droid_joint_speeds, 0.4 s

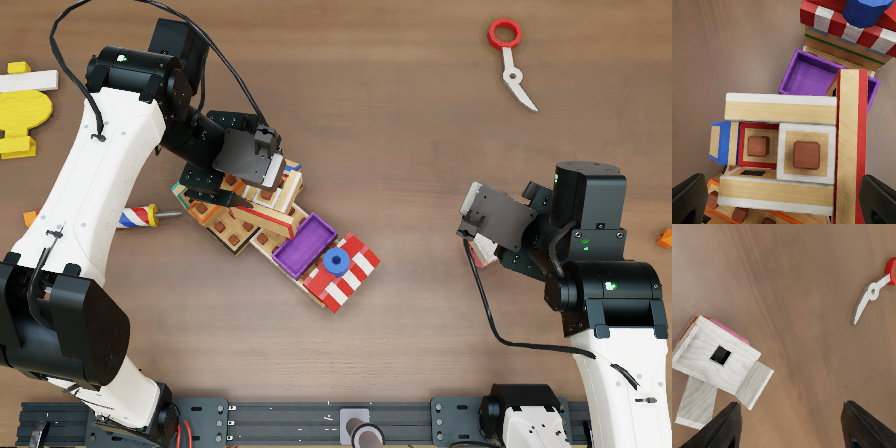R joints 0 56 54 -53 -1 -69, 259 -248 201, 57 -1 -82, 76 -36 54, 51. L joints -11 104 94 -79 30 100, 316 100 185, -9 -50 -86, -94 33 -9, 74. Camera 32 -2 896, 29 -1 -96, 0 -100 1

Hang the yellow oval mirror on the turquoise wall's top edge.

[0.00, 0.00, 0.00, 0.00, 0.00, 0.00, 0.46, 0.41, -0.18, -0.19, 0.20, 0.11, -0.14, 0.21]
